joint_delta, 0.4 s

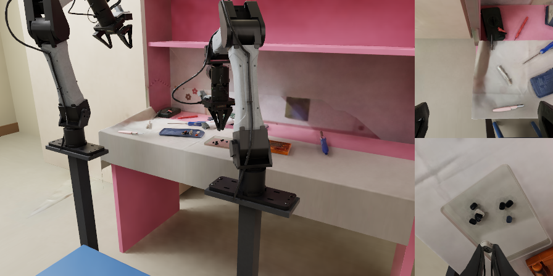R joints 41 111 85 -66 0 -19, 268 -78 64, -1 -2 -100, 87 -49 0, 9. L joints 13 76 99 -84 7 10, 272 353 314, 51 -1 -86, 1 -100 2, 98. Camera -660 -584 373, 81 49 -31, 51 -86 0

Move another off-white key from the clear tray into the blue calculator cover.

R503494520487499507491
